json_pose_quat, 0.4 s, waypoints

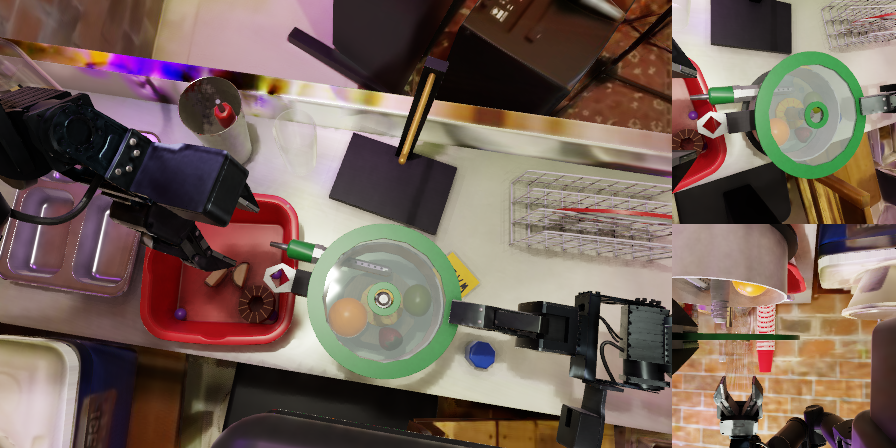R 236 -116 218, 1 100 -3, -1 3 100, 5. L 272 151 302, -9 -49 -87, -98 19 0, 55. Camera 183 25 802, 22 4 -97, 17 -99 0
{"right": {"position": [0.236, -0.116, 0.218], "rotation": [0.008, 0.001, 0.717, 0.697], "gripper": 0.005}, "left": {"position": [0.272, 0.151, 0.302], "rotation": [0.197, 0.616, -0.744, 0.164], "gripper": 0.055}}

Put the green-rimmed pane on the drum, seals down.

{"right": {"position": [0.237, -0.118, 0.198], "rotation": [0.008, 0.002, 0.715, 0.699], "gripper": 0.000}, "left": {"rotation": [0.197, 0.617, -0.744, 0.164], "gripper": 0.056}}
